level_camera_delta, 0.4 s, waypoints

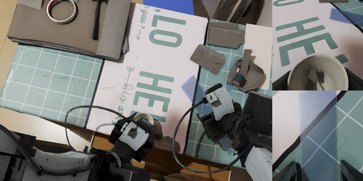R 203 753 123, -28 84 46, 87 2 50, 54. L 19 738 89, 49 46 74, 83 0 -56, 61. Camera 767, 0 97 24, 100 0 0

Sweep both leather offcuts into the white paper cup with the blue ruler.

R502492499500501499505 L496491493500500500514
